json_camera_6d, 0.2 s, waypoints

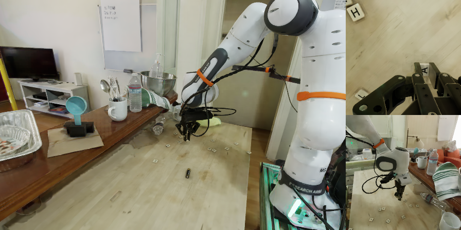R 73 123 968, -5 93 37, -94 9 -34, 17. Camera 525, 4 -92 -39
{"arm": {"position": [0.073, 0.123, 0.968], "rotation": [0.350, 0.367, -0.862, -0.935, 0.089, -0.342], "gripper": 0.017}}

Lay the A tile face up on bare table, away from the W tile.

{"arm": {"position": [0.084, 0.113, 0.942], "rotation": [0.789, 0.263, -0.555, -0.613, 0.282, -0.738], "gripper": 0.000}}
